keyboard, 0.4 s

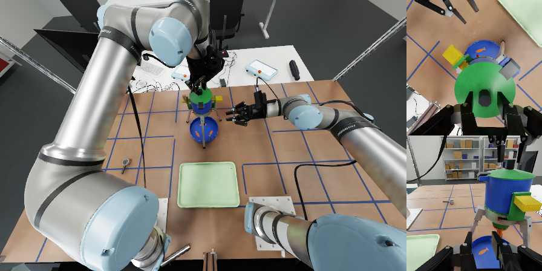R 101 507 333, -94 35 6, 6 0 100, 32. L -35 402 414, -1 100 5, -69 3 -72, 40. Camera 813, -5 91 41, 100 5 0

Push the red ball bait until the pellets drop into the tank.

R> a9 f67 w12 k1 e8 l3 x1 L> a39 r29 w7
